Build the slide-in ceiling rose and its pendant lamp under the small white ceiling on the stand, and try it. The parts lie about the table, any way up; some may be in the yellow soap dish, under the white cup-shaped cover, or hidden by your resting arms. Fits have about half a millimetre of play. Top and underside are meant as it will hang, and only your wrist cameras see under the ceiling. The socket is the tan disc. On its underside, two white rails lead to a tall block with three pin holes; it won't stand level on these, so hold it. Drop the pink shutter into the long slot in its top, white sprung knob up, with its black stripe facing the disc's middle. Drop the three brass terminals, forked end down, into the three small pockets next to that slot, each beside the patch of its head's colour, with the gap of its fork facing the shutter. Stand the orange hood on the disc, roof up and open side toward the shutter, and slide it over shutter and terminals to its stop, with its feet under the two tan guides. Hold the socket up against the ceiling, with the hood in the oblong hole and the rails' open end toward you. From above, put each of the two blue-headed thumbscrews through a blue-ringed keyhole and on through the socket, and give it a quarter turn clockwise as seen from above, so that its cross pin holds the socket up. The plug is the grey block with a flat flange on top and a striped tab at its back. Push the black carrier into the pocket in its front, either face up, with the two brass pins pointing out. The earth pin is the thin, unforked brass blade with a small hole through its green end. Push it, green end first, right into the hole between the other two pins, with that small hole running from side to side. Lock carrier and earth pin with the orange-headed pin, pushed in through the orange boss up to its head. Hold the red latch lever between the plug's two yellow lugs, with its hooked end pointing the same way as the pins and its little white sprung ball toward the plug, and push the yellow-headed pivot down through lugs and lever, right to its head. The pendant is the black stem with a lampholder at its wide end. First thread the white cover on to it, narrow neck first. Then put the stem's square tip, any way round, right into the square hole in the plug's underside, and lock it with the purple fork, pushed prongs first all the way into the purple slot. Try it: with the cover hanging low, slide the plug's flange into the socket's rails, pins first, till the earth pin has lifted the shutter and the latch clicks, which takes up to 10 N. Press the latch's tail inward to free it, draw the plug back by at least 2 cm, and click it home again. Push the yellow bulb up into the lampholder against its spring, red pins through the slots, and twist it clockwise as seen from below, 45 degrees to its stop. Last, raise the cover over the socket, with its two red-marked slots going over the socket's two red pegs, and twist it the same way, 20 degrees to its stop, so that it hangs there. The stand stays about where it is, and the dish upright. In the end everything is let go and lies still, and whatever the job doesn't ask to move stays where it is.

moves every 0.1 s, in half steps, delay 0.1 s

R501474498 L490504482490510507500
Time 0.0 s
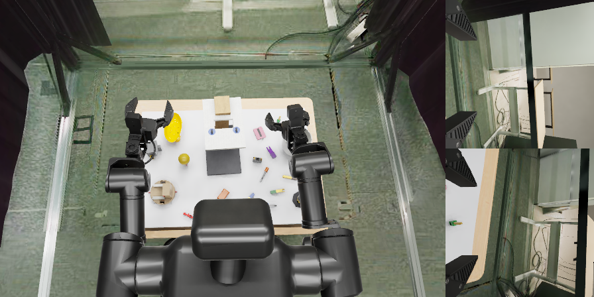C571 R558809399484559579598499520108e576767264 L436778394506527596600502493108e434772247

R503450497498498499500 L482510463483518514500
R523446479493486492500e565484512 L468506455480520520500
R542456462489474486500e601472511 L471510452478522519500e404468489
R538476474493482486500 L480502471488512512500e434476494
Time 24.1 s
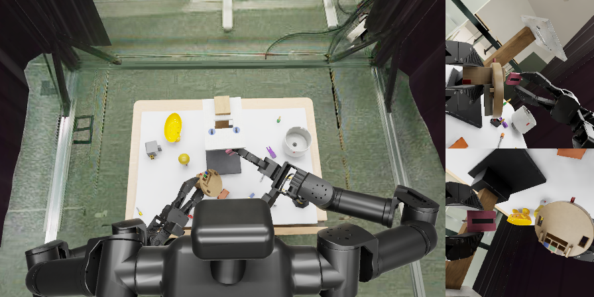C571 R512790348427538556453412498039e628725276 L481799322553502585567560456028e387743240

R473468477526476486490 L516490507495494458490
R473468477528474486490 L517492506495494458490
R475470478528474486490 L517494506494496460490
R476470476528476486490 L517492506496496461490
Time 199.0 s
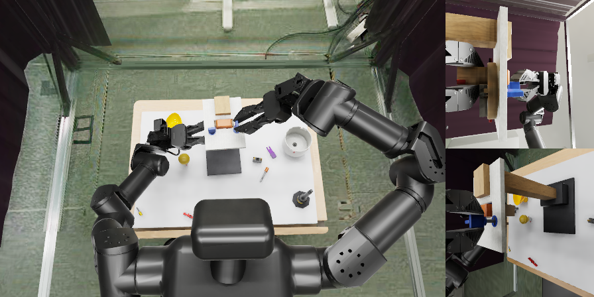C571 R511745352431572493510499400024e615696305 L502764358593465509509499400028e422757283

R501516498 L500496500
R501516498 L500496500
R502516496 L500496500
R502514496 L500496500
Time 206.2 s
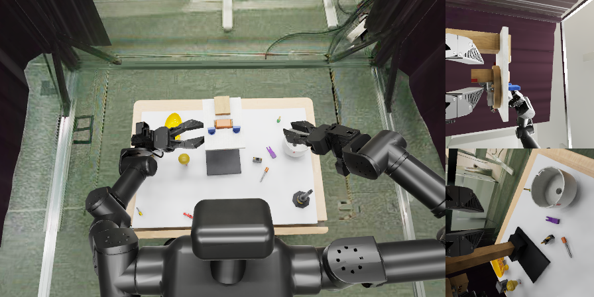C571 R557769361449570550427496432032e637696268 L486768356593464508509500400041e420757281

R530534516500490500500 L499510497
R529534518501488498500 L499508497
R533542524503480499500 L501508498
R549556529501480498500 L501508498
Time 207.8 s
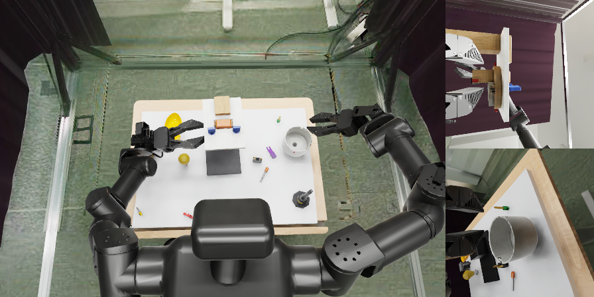C571 R582798378433571524465499406032e626710289 L486768357593464509509500400041e420757281

R493520506501496498500 L502506496
R495516506 L502506496
R495514506 L501508498
R496516505502496501500 L501508498
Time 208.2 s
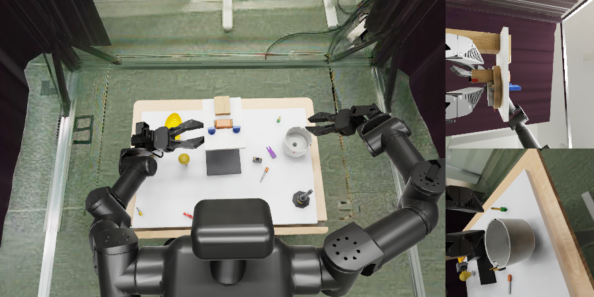C571 R582801380434571523467500406032e624713292 L486768356593464509509500400041e420757281

R496516505 L499508497
R497516503 L499508497
R496508500 L501508498
R496502498 L501508498
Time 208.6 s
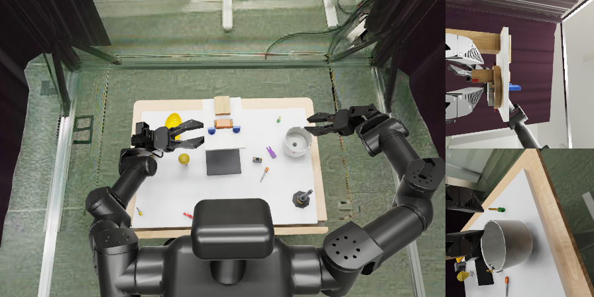C571 R581804381433571523468500405032e622715293 L486768357593464509509500400041e420757281

L501508498
L501508498
L501508498
L502504496
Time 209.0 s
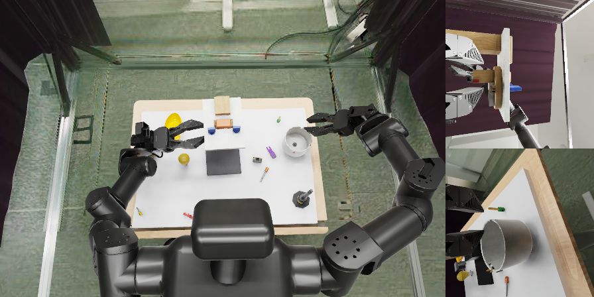C571 R581804381433571523468500405032e622715294 L486768357593464509510500400041e420757281

L502504496
L502504496
L501504498
L501504498
L501506498
L501506498
L501506498
L501504498
L501504498
L501504498
L501504498
L501504498
L501504498
L501504498
L501504498
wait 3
R494512504498498499496
R489524506
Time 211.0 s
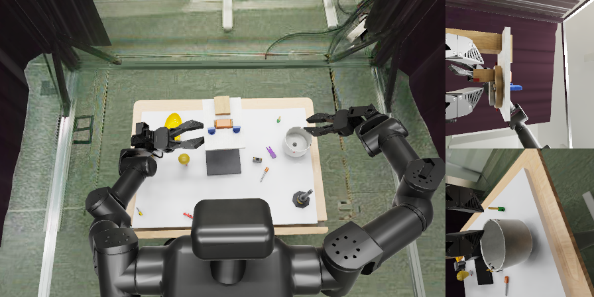C571 R581804381433571523468500405031e622715294 L486769356593464509509500400041e420757281

R483530503
R486528502
R492520503
R493516501
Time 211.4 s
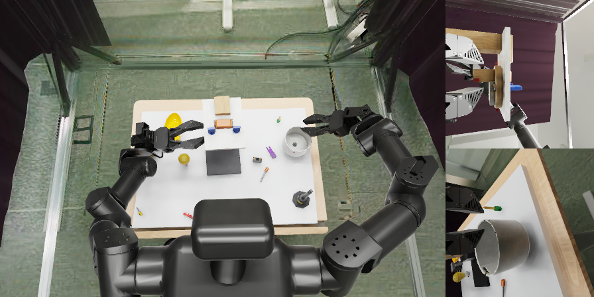C571 R579809382433571522469500405029e619718296 L486769356593464509509500400041e420757281

R493516501
R493516501
R491514500
R493514501
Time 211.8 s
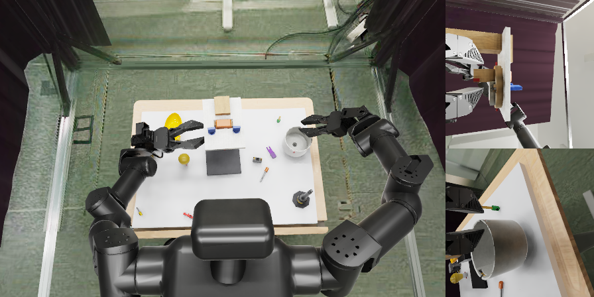C571 R578811382433571522469500405029e617720297 L486769356593464509509500400041e420757281

R493514501
R496510500
R496506498
hold
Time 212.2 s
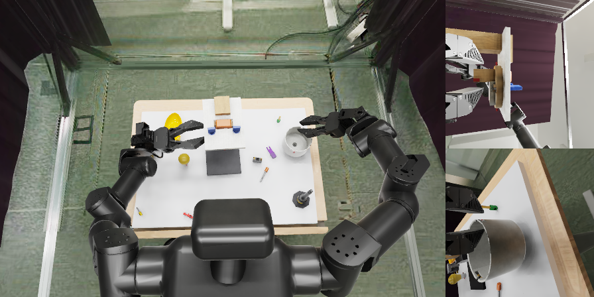C571 R577813382433571522469500405029e616721298 L486769356593464509509500400041e420757281

hold
hold
R496502500499498502472
R495502502499498502472
R497502501500500500481
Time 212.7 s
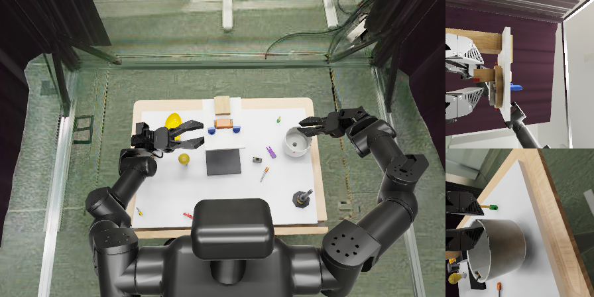C571 R576814382433571521470500405013e615721298 L486769356593464509509500400041e420757281

hold
hold
hold
hold
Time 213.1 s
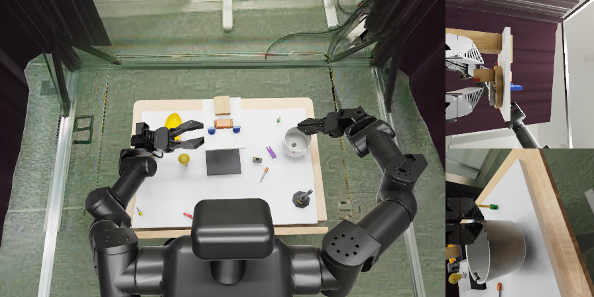C571 R576814382432571521470500405006e615721298 L486769356593464509509500400041e420757281

hold
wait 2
R502476496 L492518488504498511500
R503450493 L485536476508496521500
R509440475504502506496 L480540471509496524500
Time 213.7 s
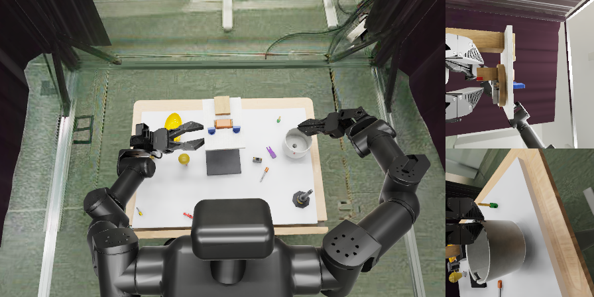C571 R576812381433571521470499405006e617719296 L485771355595469509510502401041e418757280

R513446457507504510496 L485534471511498520500
R519456443505506509496 L485532471509500519500
R517460438505506509496 L484534473509498519500
R516462437503508508496 L483532475509498519500
